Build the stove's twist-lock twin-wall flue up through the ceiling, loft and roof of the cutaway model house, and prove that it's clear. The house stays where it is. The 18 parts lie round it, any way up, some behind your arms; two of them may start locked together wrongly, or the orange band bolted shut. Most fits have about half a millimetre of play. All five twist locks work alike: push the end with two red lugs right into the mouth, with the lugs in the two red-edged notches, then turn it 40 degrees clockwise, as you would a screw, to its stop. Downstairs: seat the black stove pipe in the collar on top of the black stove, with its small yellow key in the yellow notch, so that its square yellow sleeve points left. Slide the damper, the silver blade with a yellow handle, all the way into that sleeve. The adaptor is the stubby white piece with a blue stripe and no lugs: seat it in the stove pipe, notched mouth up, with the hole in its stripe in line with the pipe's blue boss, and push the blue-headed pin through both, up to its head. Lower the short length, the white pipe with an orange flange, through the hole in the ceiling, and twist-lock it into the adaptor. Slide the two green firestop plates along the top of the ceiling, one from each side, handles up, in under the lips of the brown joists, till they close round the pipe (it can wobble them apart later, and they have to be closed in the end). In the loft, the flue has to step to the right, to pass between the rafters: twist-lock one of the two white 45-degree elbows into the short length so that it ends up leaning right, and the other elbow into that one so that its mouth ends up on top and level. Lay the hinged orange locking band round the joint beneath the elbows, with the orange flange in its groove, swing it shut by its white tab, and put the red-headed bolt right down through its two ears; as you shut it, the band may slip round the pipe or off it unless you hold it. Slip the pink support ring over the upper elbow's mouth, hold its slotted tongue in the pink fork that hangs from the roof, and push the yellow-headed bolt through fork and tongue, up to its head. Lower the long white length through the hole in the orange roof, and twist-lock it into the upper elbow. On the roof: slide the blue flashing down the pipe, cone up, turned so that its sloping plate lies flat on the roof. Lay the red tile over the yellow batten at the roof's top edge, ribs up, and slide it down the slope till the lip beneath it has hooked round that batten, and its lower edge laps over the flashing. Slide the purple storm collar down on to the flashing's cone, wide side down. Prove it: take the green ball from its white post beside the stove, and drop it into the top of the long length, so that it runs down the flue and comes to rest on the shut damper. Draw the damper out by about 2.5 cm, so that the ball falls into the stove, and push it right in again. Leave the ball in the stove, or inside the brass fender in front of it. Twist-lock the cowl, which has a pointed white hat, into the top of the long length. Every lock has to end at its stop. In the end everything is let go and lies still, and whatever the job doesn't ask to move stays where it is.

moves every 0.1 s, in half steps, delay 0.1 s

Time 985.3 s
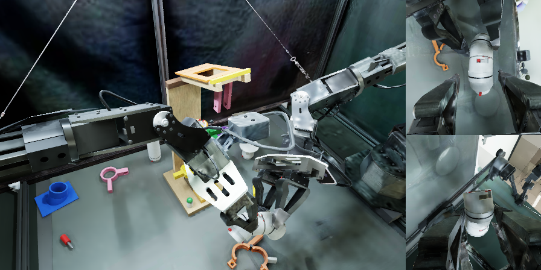C542 R528606311470554421535430438036 L519601313559580492537464414052

L508524488
L508520488
L503514488
L501514487
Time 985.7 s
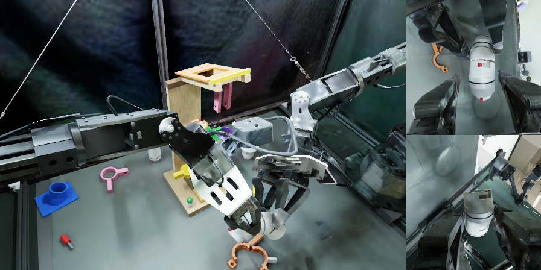C542 R528606311470554421535430438036 L521603312559580492537464414052

L498510490
L498510490
L498510490
L498510490
L498508490
L498506495
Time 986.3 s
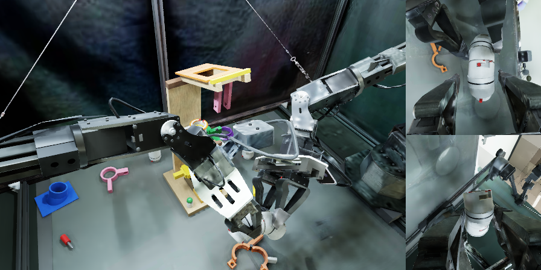C542 R528606311470554421535430438036 L521604311558581491537464414052

hold
hold
hold
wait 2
L500498500501500498460
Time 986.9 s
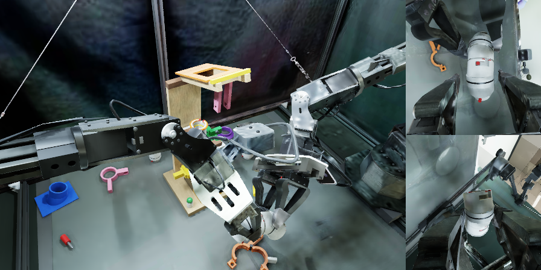C542 R528606311470554421535430438036 L520604311558581491536464414052

L500498500501500498460
L500498500500500500461
L499498502500500500464
L499498502500500500464
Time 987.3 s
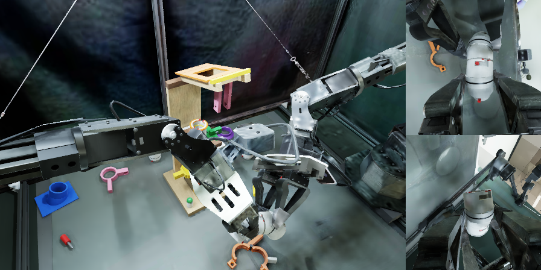C542 R528606311470554421535430438036 L521604311558581491536464414036

L499498502500500500464
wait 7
L500498500486496496490
L499498502470492493490
L500500500460492491490
L502502501456490491490
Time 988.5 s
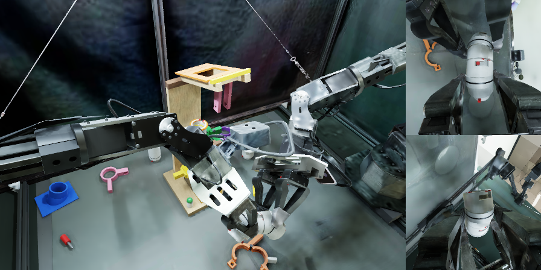C542 R527606311470553421535429439036 L520604311561577482537452420036

L503502499454490490490
L501502498453490492490
L500500500454490490490
L502500501454490490490
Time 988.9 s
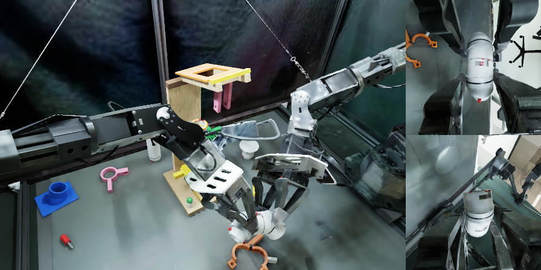C542 R527606311470553421535429439036 L520604310566567466537431438036

L502498501454488490490
L501500498452488489490
L502500501468492492490
L500500500485496495490
